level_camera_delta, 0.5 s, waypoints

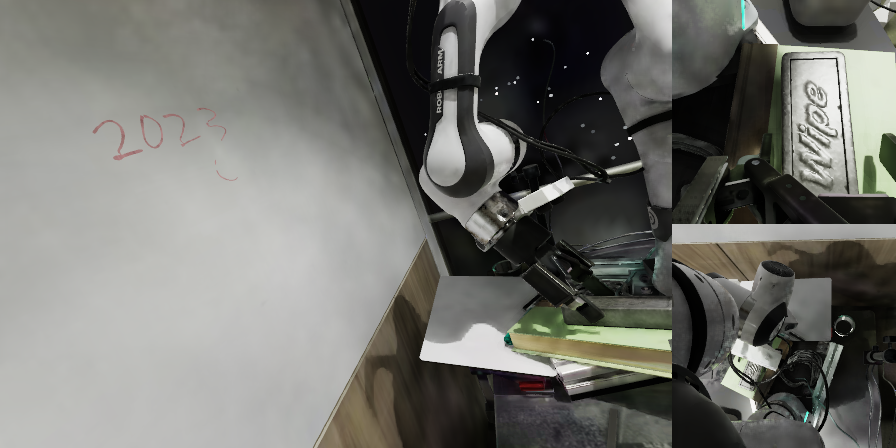R 274 349 438, 35 74 -57, -70 -20 -69, 78. Camera 451, -8 19 98, 92 39 0

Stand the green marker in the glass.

R477463528499486503501
